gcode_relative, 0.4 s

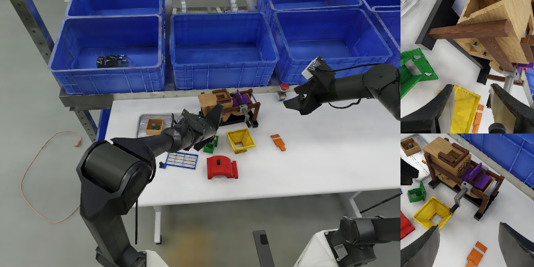R 349 -200 255, 56 49 -67, 70 -71 7, 59. L 381 18 120, 64 -45 -63, 41 -50 77, 35. Camera -137 126 733, 62 -7 -78, -11 -99 0

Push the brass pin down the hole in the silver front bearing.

T1 G91 G1 X0.0 Y0.0 Z1.5 A0.1 B-0.3 C0.3 S60.2
T2 G91 G1 X24.7 Y52.6 Z-16.7 A-7.8 B22.0 C9.5 S34.2
